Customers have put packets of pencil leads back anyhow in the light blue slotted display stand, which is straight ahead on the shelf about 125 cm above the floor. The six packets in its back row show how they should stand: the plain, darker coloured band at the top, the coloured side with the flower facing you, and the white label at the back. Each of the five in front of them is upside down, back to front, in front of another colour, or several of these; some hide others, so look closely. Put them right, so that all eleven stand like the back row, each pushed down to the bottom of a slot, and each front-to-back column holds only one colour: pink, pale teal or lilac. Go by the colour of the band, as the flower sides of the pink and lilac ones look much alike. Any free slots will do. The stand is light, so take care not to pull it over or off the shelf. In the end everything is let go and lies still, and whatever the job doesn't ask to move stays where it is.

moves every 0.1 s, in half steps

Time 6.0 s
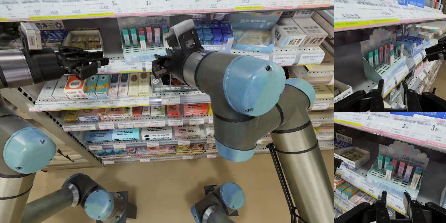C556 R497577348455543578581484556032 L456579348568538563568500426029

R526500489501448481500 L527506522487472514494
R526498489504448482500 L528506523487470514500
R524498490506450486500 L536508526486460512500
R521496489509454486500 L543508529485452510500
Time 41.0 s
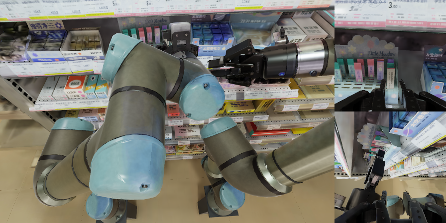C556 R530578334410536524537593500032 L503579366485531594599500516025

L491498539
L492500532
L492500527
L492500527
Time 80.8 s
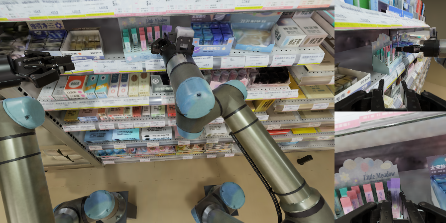C556 R501580376482514597598516515016 L434578342581526553555500416030

R502502504
hold
R504502498
R501502497505500493490
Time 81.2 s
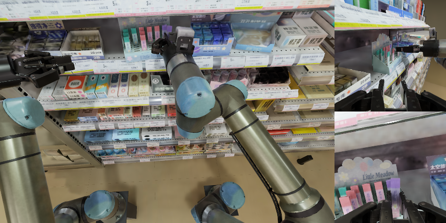C556 R501581376482514597598515515016 L434578342581526553555500416030

R498504496510498488490
R494502494518498483490
R493504490523498483490
R494500492517500489490
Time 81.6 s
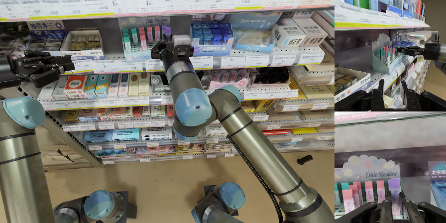C556 R501581375483505598598505517016 L434578342581526553555500416030

R496502497506500494490
hold
hold
R499500498504500498490
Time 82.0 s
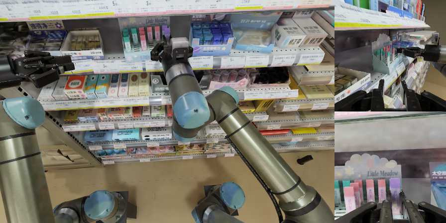C556 R500581375483504598598503517016 L434578342581526553555500416030

R499502498505500497490
R499506498506500494490
R497506499504500495490
R497506499
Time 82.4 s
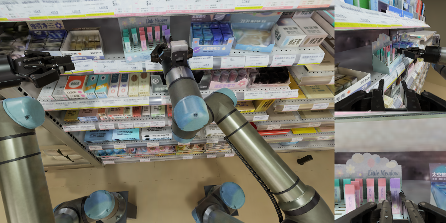C556 R500582375483501599599500517016 L434578342581526553555500416030

R497506499
R498508501
R500506500
R500506500
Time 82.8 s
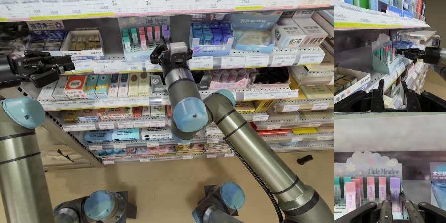C556 R500583375483501599599500517016 L434578342581526553555500416030

R500506500
R500506500
hold
hold
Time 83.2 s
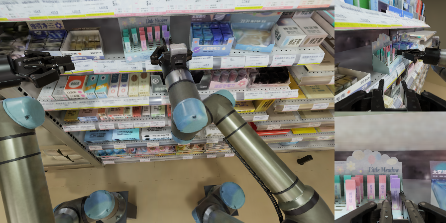C556 R500583375483501599599500517016 L434578342581526553555500416030

hold
hold
R500500500500500500514
R500500500500500500510
R500500500500500500510
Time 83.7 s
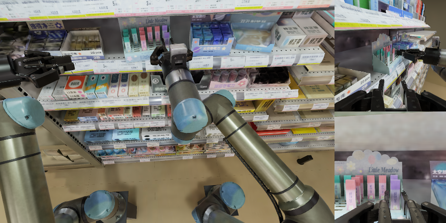C556 R500583375483501599599500517025 L434578342581526553555500416030

hold
R502498483
R506496465
R495488435490500498535
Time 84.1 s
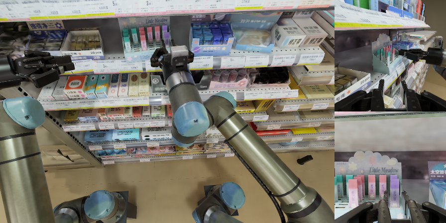C556 R501583371483501599599500517026 L434578342581526553555500416030

R480480420480500497535
R462472416470500495533
R457472423468500495521
R464478445475500495509
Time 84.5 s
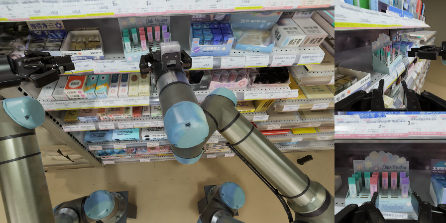C556 R495579357483519597599500517060 L434578342581526553555500416030

R475484461483500498500
R489494483493500499500
R494496492
hold
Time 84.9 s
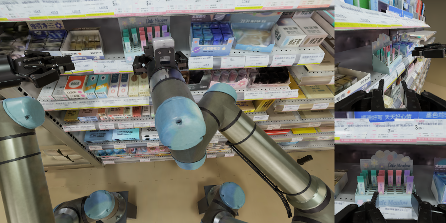C556 R492578353483524596599500517060 L434578342581526553555500416030

hold
hold
hold
hold
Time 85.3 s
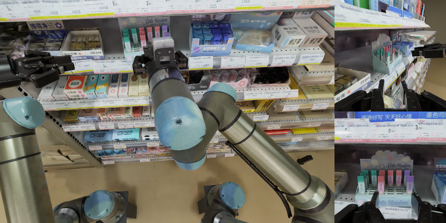C556 R492578353483524596599500517060 L434578342581526553555500416030

hold
hold
hold
hold
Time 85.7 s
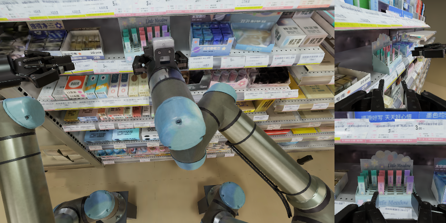C556 R492577353483524596599500517060 L434578342581526553555500416030

hold
hold
hold
hold
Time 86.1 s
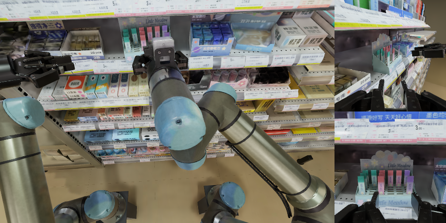C556 R492577353483524596599500517060 L434578342581526553555500416030

done
